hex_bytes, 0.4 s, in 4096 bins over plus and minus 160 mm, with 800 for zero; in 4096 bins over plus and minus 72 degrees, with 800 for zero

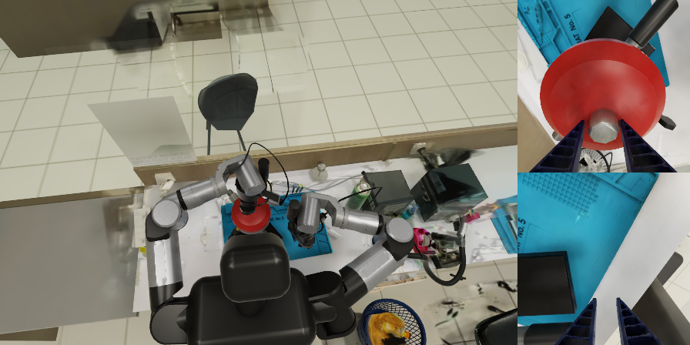R 127 1152 348, 0 100 0, 59 0 -81, 23. L -60 1054 458, 2 100 1, -22 2 -98, 40. Camera 1323, -2 86 51, 100 2 0

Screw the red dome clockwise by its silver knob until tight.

800800800800800800C7E7FA8027F98007FF2FB9C2
